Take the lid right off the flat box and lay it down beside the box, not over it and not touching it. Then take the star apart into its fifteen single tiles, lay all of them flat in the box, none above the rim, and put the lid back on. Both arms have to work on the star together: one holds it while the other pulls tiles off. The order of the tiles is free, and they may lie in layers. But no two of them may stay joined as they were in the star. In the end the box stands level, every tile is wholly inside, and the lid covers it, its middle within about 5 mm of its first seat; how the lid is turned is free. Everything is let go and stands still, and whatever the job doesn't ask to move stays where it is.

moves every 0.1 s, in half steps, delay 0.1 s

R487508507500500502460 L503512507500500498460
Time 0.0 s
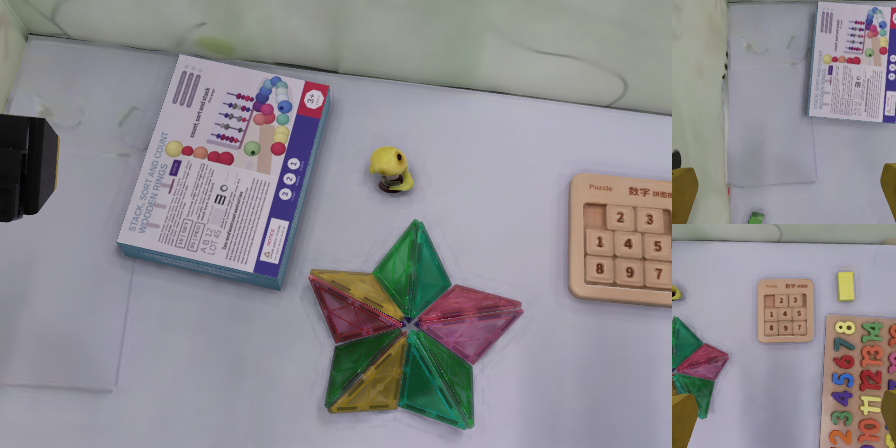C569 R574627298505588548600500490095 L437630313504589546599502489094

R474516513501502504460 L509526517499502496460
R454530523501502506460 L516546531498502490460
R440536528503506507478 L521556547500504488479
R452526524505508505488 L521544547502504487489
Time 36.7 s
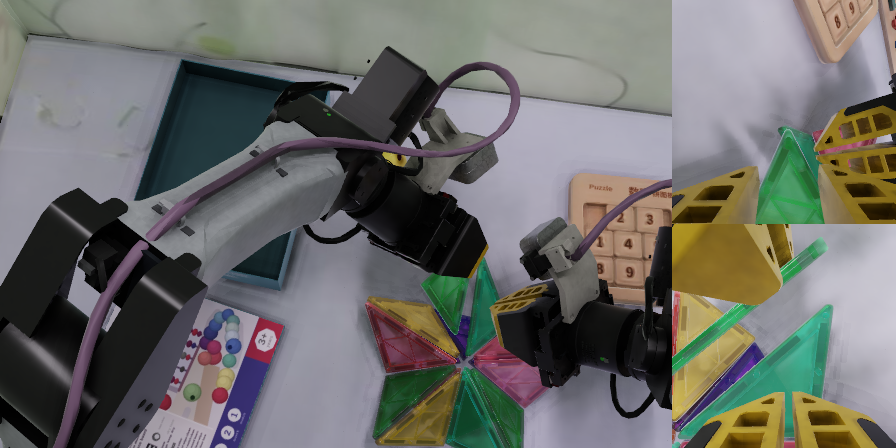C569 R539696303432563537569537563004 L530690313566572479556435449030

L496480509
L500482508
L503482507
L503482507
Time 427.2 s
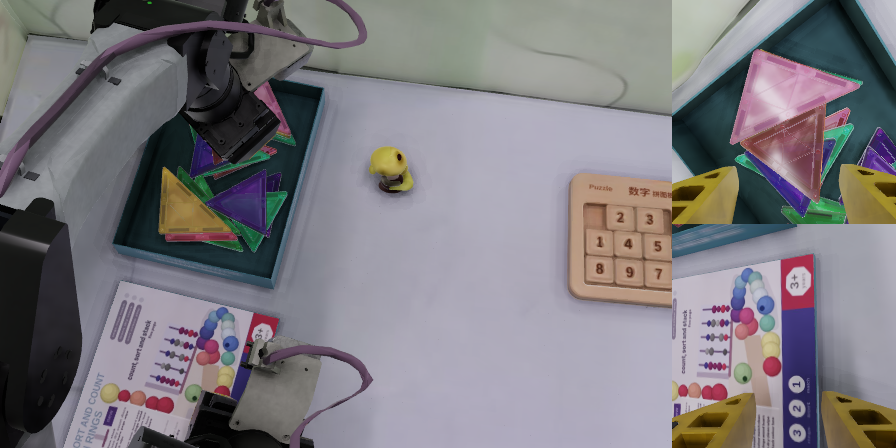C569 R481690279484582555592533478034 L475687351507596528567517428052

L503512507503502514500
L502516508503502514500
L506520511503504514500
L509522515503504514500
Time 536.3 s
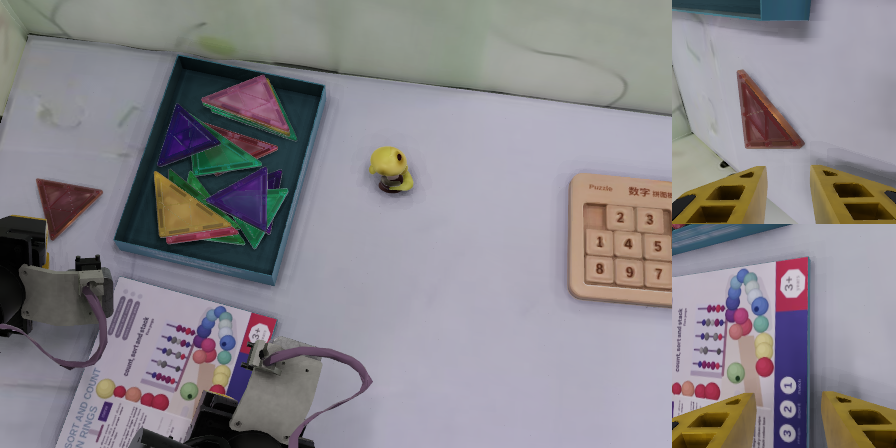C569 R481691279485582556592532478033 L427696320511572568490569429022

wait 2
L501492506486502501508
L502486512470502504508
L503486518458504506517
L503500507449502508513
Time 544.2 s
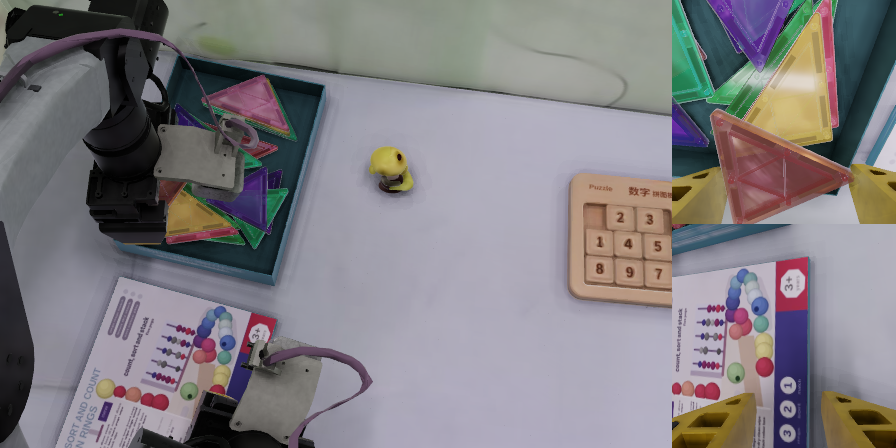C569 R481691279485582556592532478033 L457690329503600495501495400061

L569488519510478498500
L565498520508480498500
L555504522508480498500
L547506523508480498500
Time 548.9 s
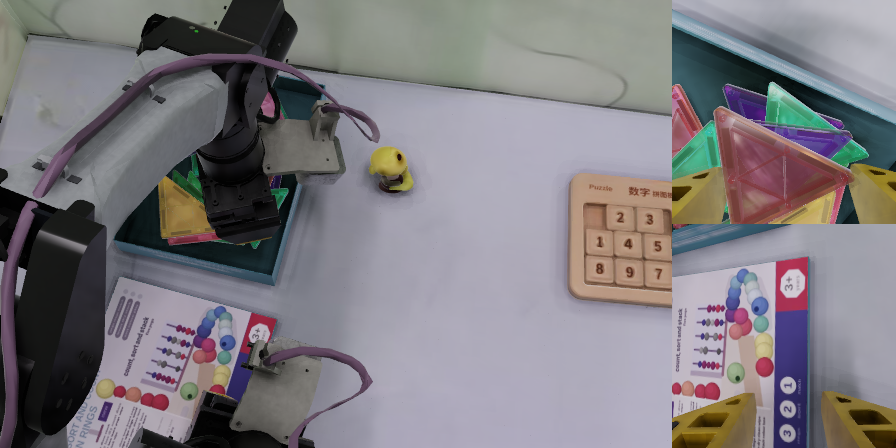C569 R481691279485582556592532478033 L478695332504600501521500402061

L494516491
L494516489
L494514491
L497508494
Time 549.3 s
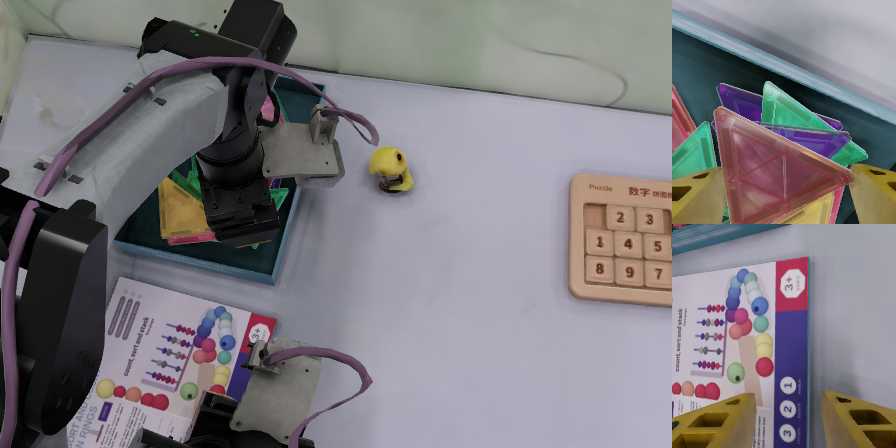C569 R481691279485582556592532478033 L478697331504600500521499402061

L500504500
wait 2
L500504500
L502508502
L502508502
L502508500
L502508500500500500508
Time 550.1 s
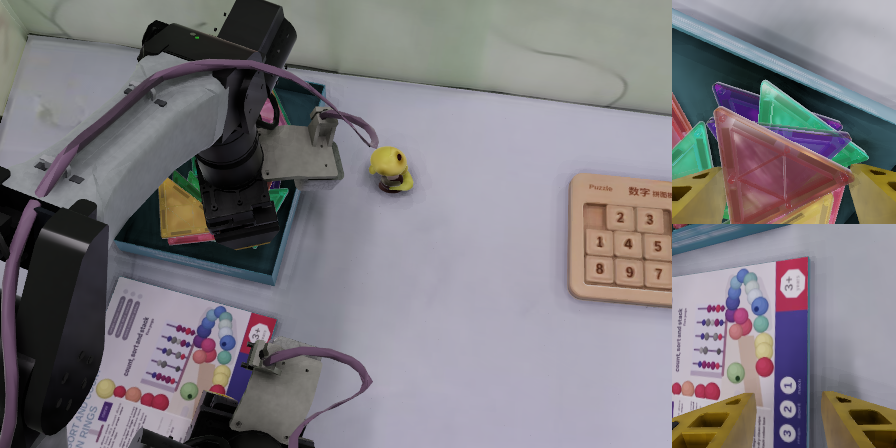C569 R481691279485582556592532478033 L478697331504600500521499402061

L502508498498500500508
L500502498498500500505
L499494496
L499482496
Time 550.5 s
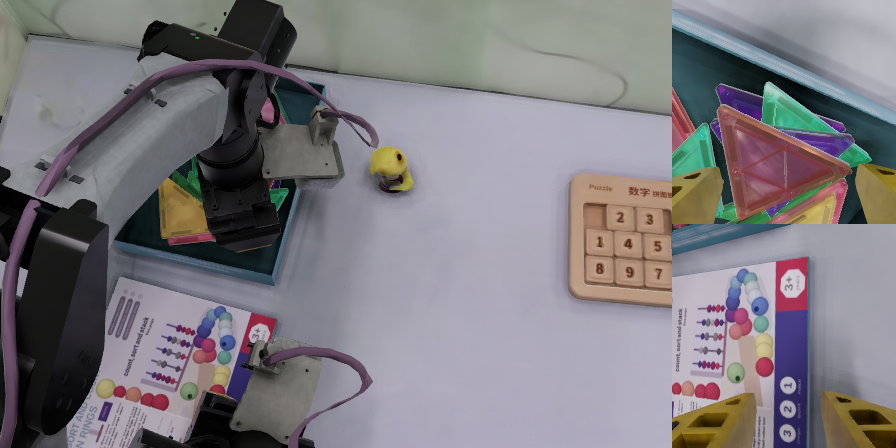C569 R481691279485582556592532478033 L478697331504600500521500402069

L500470498
L491460514500500500482
L481454530500500500481
L467462549500502500465
L454480556498502500474
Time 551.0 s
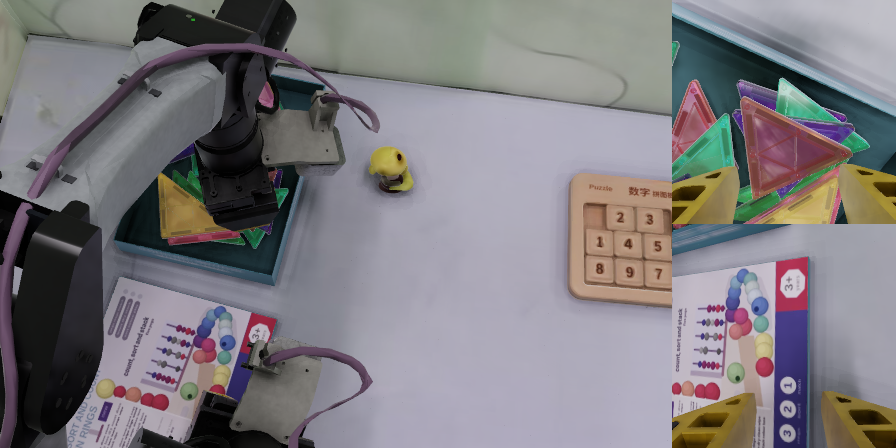C569 R481691279485582556592532478033 L477690336505600503522502402038

L454498546494502501487
L461508532492504502474
L475504527494506501475
L483502526496508501492
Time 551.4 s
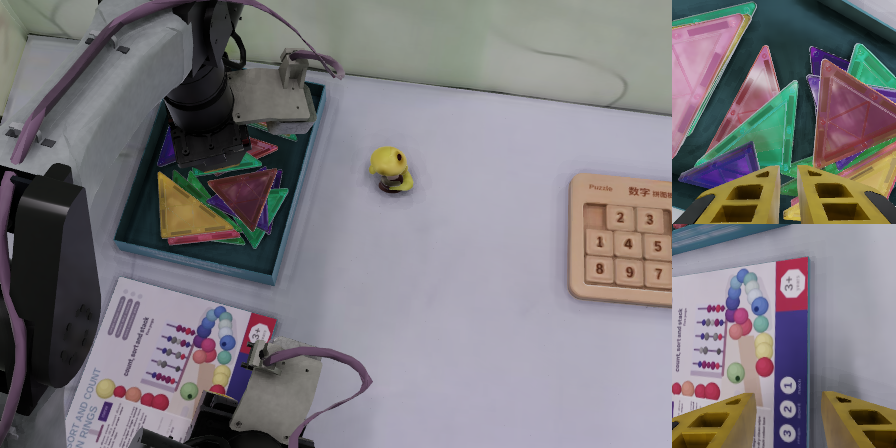C569 R481691279485582556592532478033 L471691343504600502524501403004

L484500523496506501500
L485502517
L487502509
L489506506
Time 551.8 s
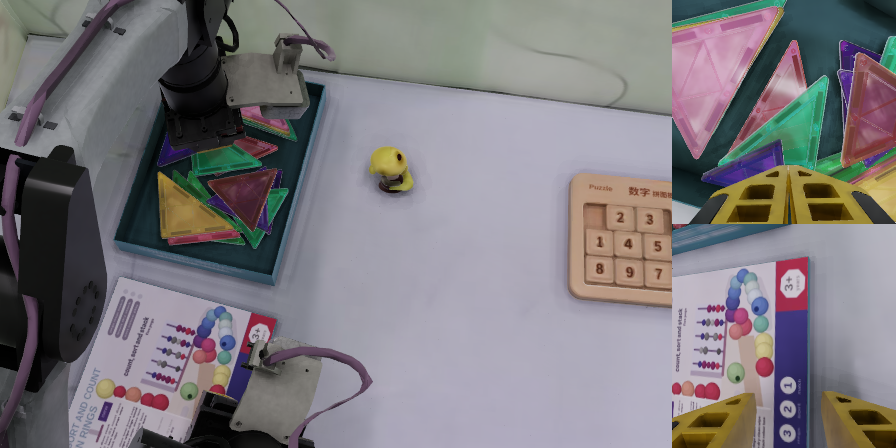C569 R481691279485582556592532478033 L469691347504600501522500403000

L489510506
L490514510
L488516512
L492510512
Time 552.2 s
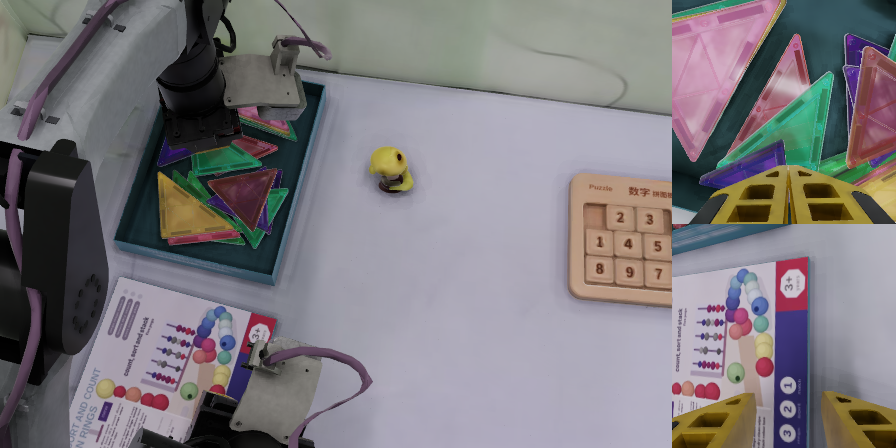C569 R481691279485582556592532478033 L469693347503600499522498402000

L494504511
L496498511
L496498511
L496498509
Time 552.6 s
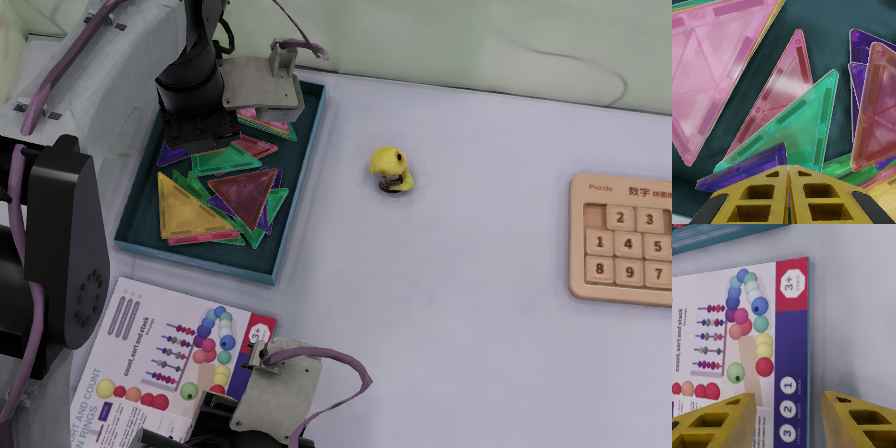C569 R481691279485582556592532478033 L468694347503600499522498402000

L495500505
L496502503
hold
hold
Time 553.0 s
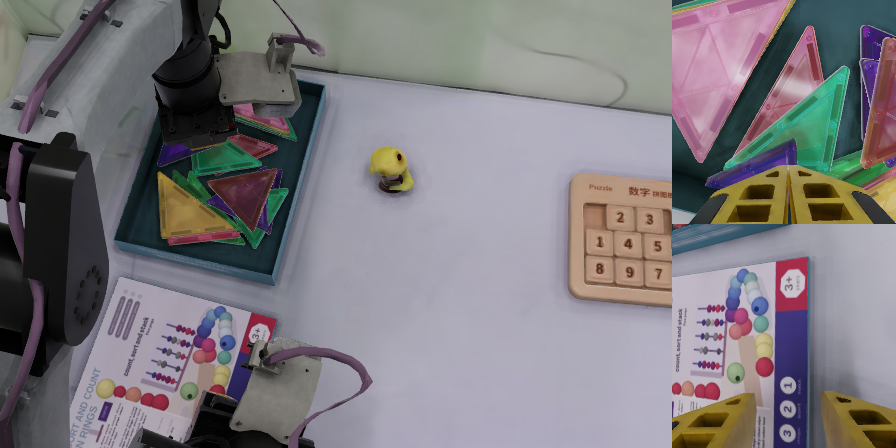C569 R481691279485582556592532478033 L468694349504600500521499402000

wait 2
L502506500
L502512502
L502516502
L502518500
L502518498
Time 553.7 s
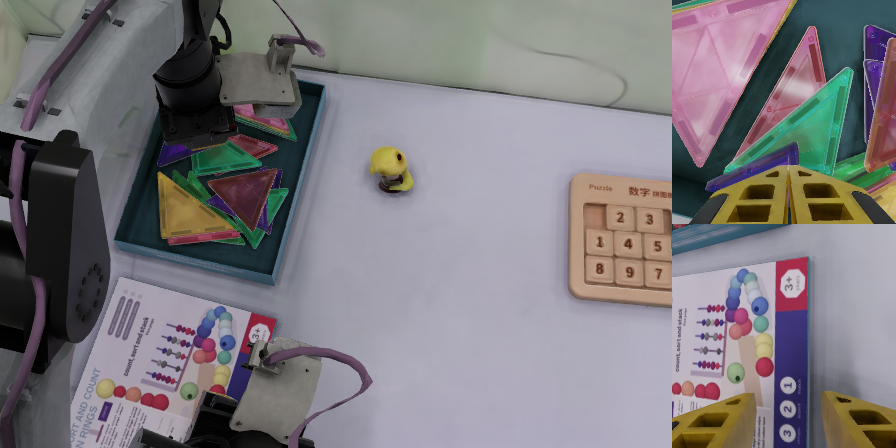C569 R481691279485582556592532478033 L468695349503600499521499402000

L503518495
L503520493
L502522491
L502522489
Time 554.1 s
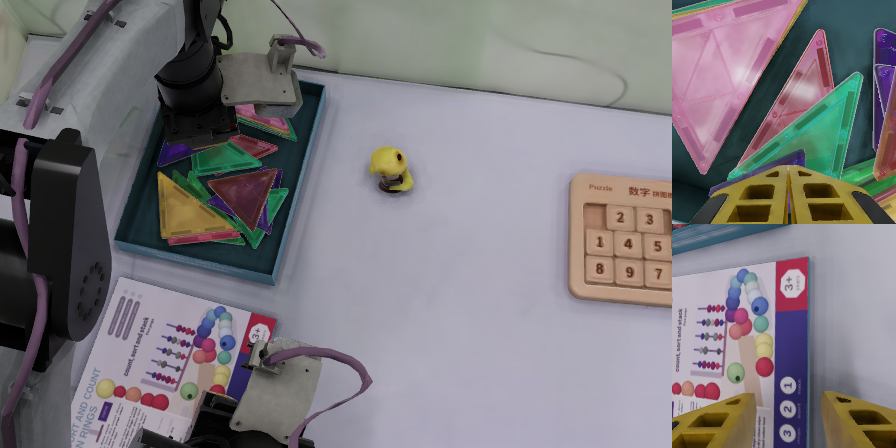C569 R481691279485582556592532478033 L468696350504600500521500402000

L502520489
L502516489
L502514491
L502512489
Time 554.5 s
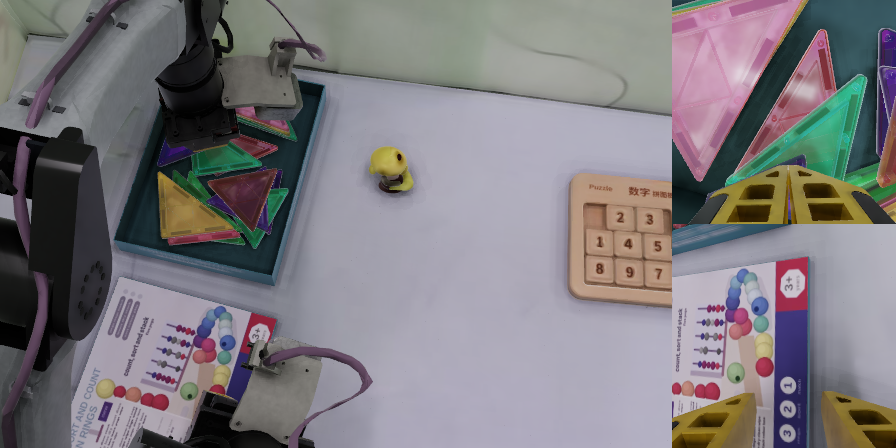C569 R481691279485582556592532478033 L468697350504600500521500402000

L502512491
L503508493
L504502497
hold
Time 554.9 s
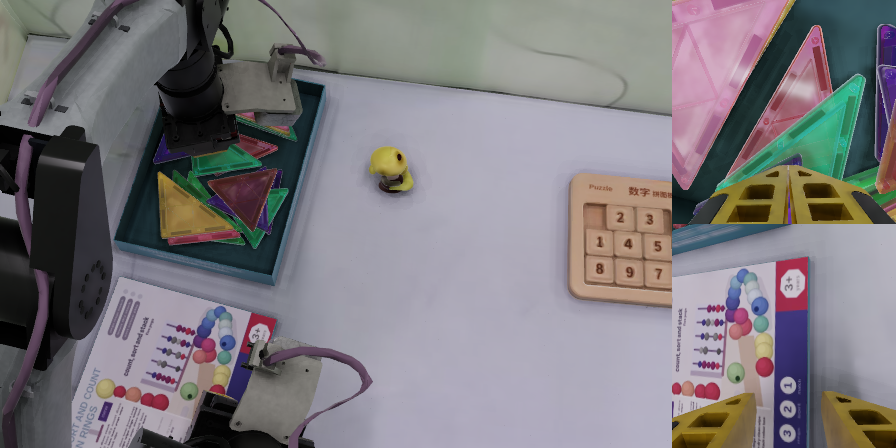C569 R481691279485582556592532478033 L468698349503600499521498402000

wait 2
L500502498
hold
L502504498
L504504497
L506504497
L509502496
L513502493
L517502493
L521502492
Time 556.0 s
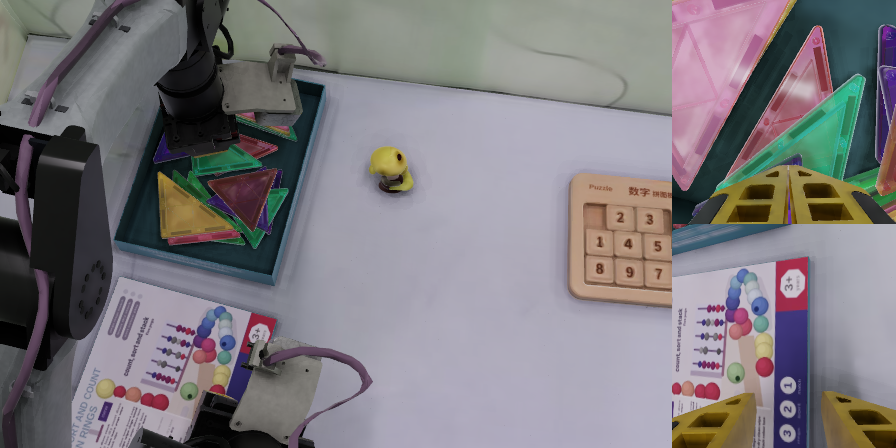C569 R481691279485582556592532478033 L468698349503600499521498402000

L524504489
L524502489
L522502490
L520502490
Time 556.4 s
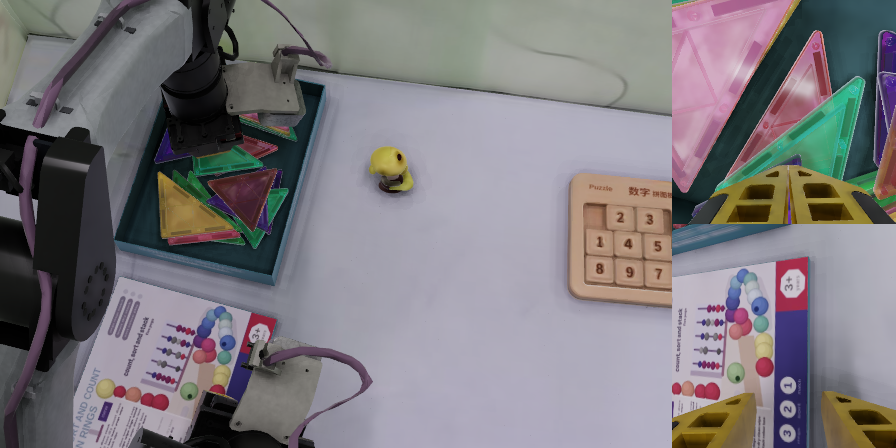C569 R481691279485582556592532478033 L468698348502600500522499402000

L518502490
L518502490
L518502490
L518502490
L518502490
L518502490
L518502490
L518502490
L518500490
L518500490
L518500490
L517500491
L518500490
L518500490
L518500490
L518500490
L518500490
L518500490
L520500490
L522500490
L522500490
L524500489
L524500489
L526500489
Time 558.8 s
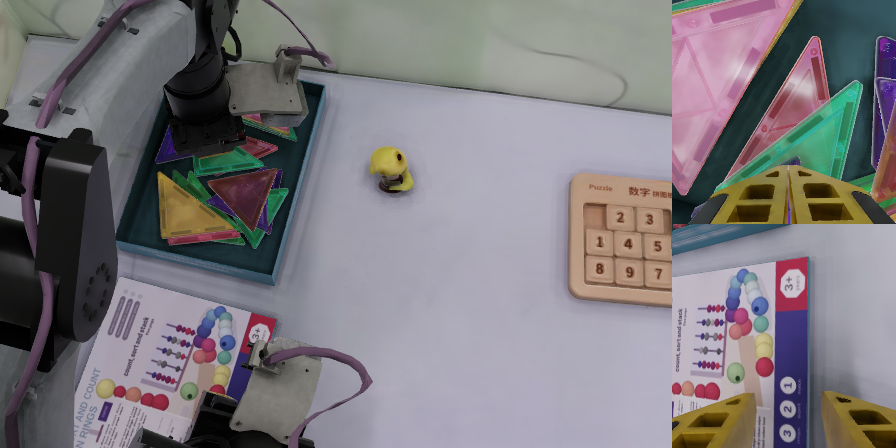C569 R481691279485582556592532478033 L469698348502600500522499403000

L524500489
L522500490
L520500490
L520500490
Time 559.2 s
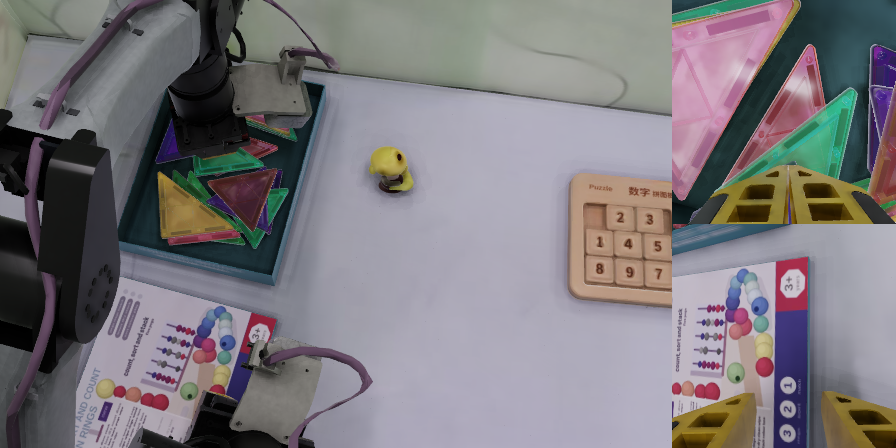C569 R481691279485582556592532478033 L470698348502600500522499402000

L518500490
L517500491
L513500491
L513500491
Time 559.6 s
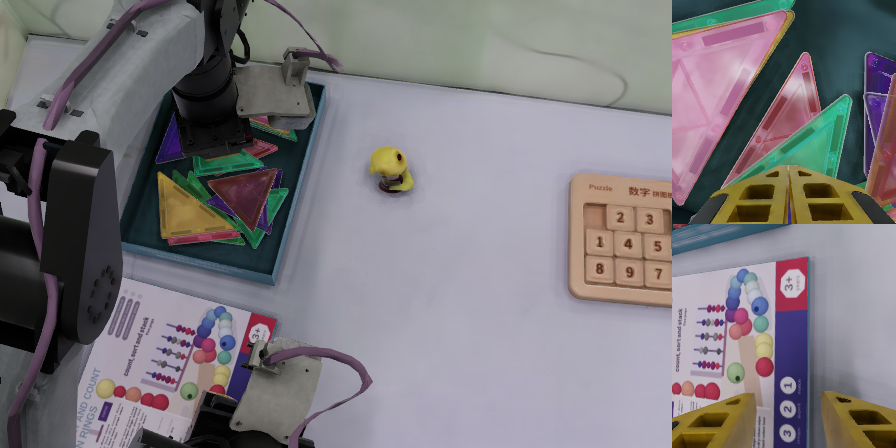C569 R481691279485582556592532478033 L470699348502600500522499402000

L513500491
L507498497
L500496500
L494496501
L489494504
L491494506
L489494506
L483494509
L482494510
L478496510
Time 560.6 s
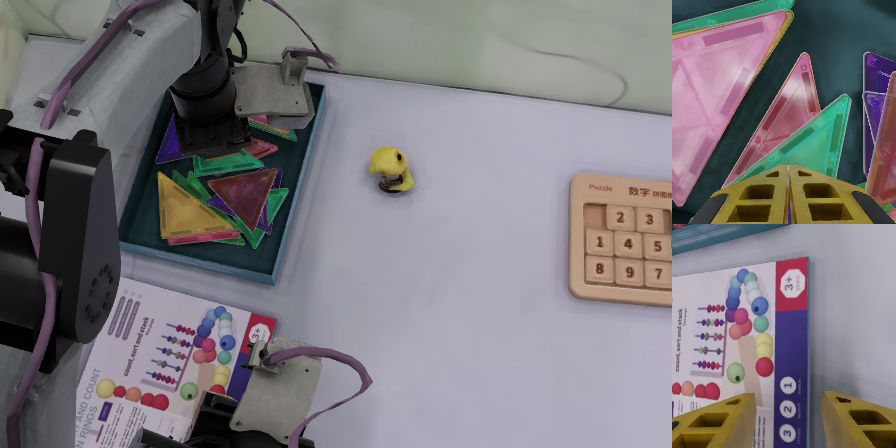C569 R481691279485582556592532478033 L470698348504600499521498402000

L476496511
L476498511
L476500511
L476502511
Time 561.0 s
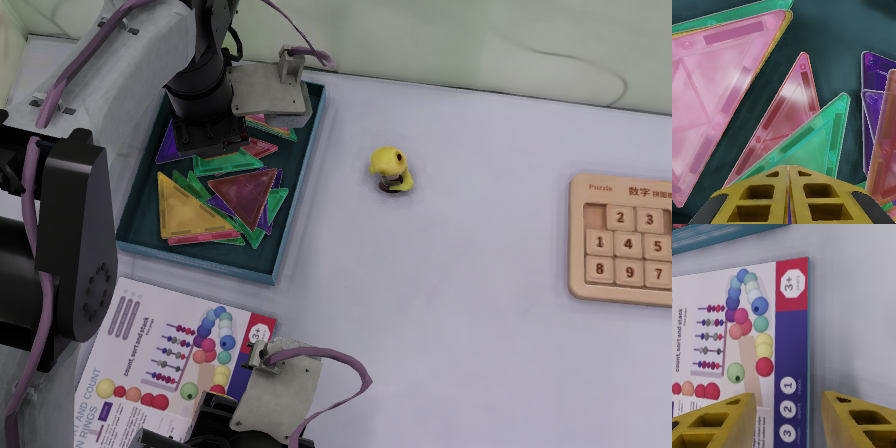C569 R481691279485582556592532478033 L470698348506600499521498402000

L477502509
L477502509
L477502507
L477502507
L477502507
L477502507
L481502506
L487502505
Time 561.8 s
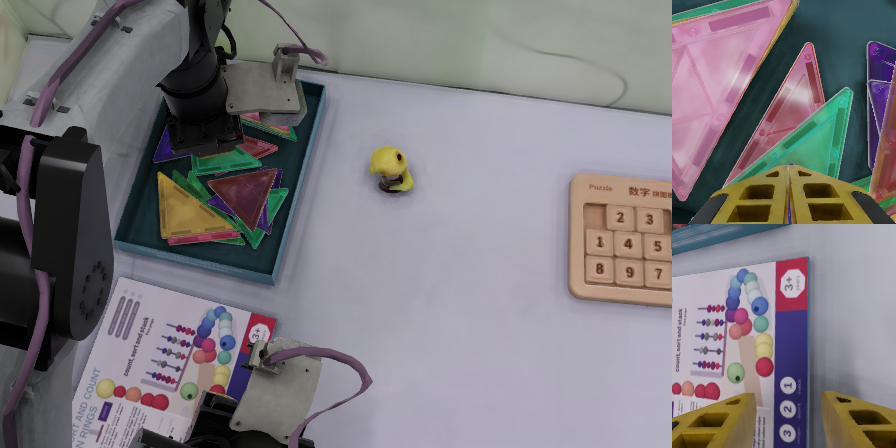C569 R481691279485582556592532478033 L469698348506600499521498402000

L494502503
L496502503
L498502502
hold
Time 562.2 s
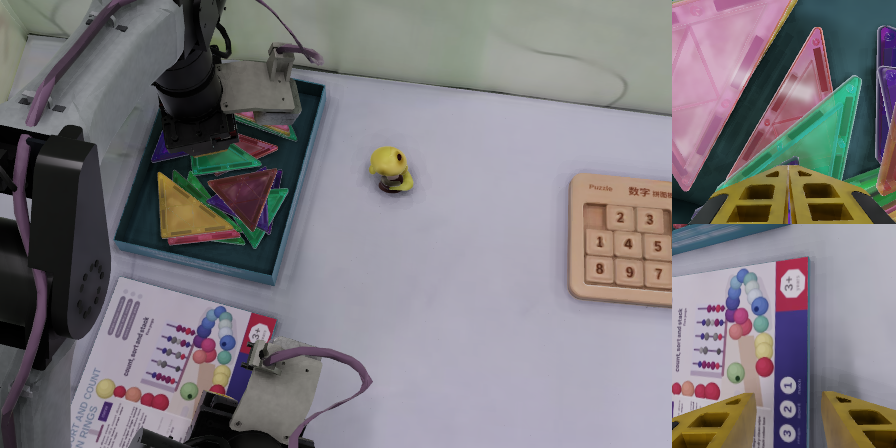C569 R481691279485582556592532478033 L468698349505600499521498402000

hold
hold
hold
hold
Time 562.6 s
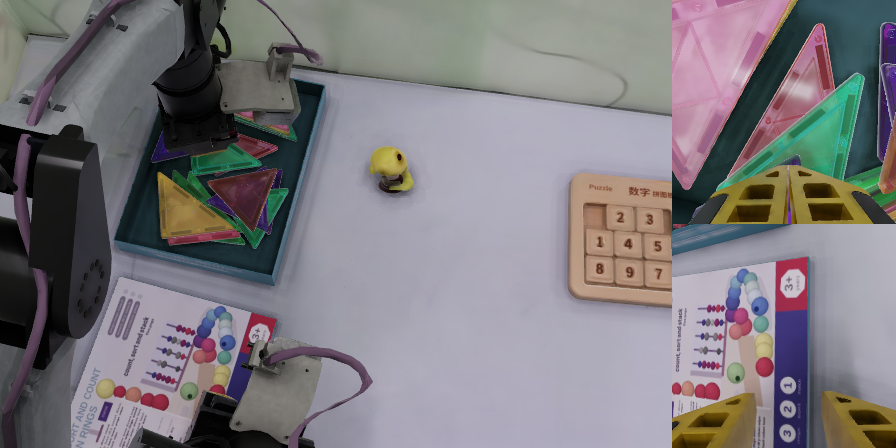C569 R481691279485582556592532478033 L467698349504600499521498402000

L506502497
L507502497
L509502496
L513502495
L515502495
L517502493
L517502493
L521502492
L521502492
L525502491
L527502491
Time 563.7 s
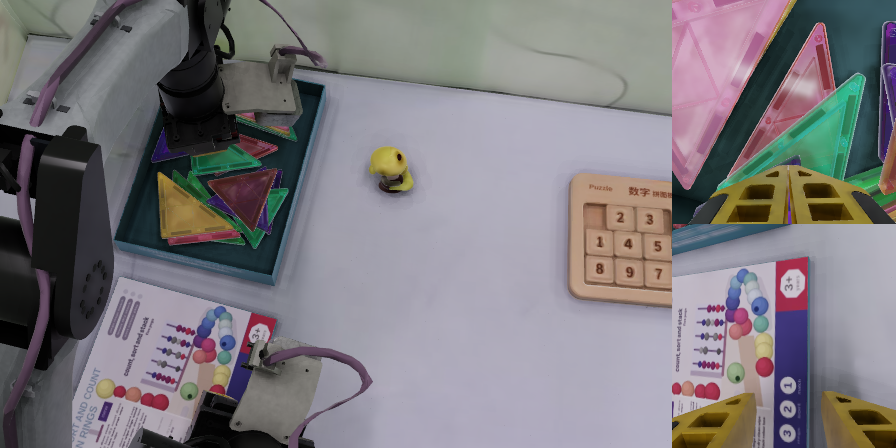C569 R481691279485582556592532478033 L467698349502600500521499402000

L530502488
L532502488499500494500
L534502487499500494500
L534502487498500492500
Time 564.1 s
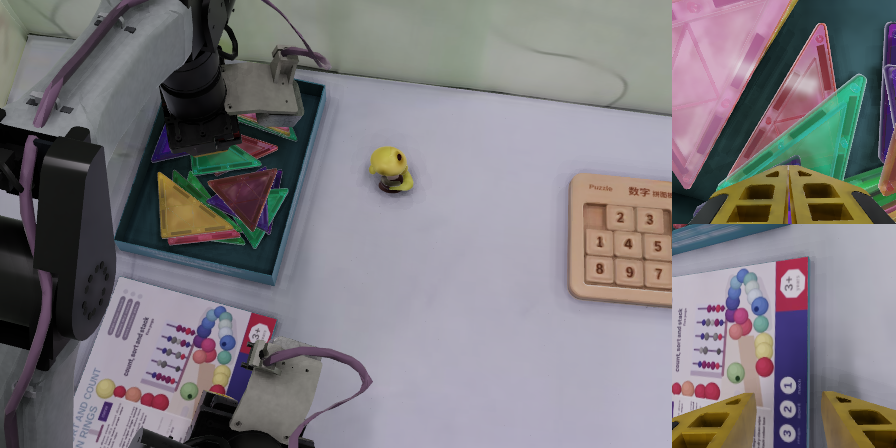C569 R481691279485582556592532478033 L467698349500600500521500402000

L534502487498500492500
L532502488498500490500
L532502488498500490500
L532502488498500490500
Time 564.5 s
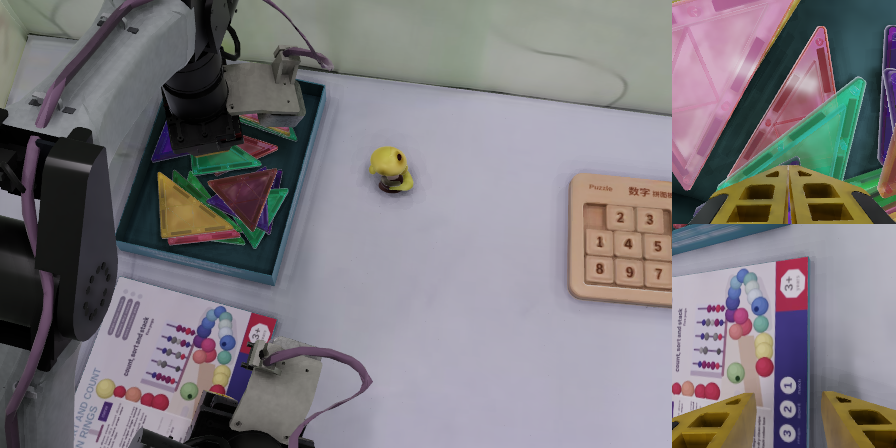C569 R481691279485582556592532478033 L468698349500600500521500402000

L532502488498500490500
L530502488498502492500
L530502488498502490500
L528502488498502490500
